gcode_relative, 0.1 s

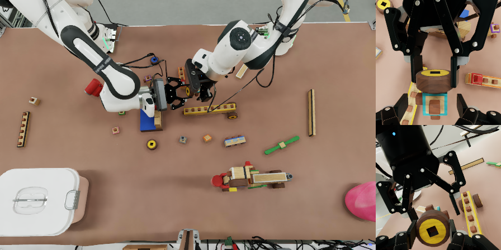R 390 18 183, -30 90 -30, 86 13 -49, 52. L 383 51 167, -6 -34 -94, -96 -24 15, 75. Camera 830 28 933, -35 -2 -94, 0 100 -2

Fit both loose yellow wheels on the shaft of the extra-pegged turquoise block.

T1 G91 G1 X0.1 Y0.3 Z-0.3 A0.0 B0.0 C0.0 S12.5
T2 G91 G1 X0.0 Y0.2 Z0.3 A0.0 B0.1 C-0.1 S73.9
